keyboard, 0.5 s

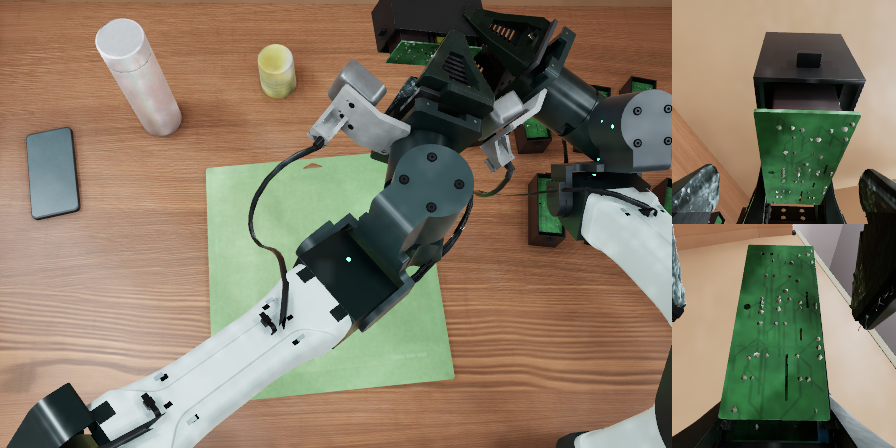R 130 490 385, -83 -31 46, 33 -94 -4, 40. L 97 486 340, 18 2 98, 33 -94 -4, 68. Camera 863, 0 94 35, 100 -1 0

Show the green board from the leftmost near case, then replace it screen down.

R> s1 x10 L> a1 r1 w3
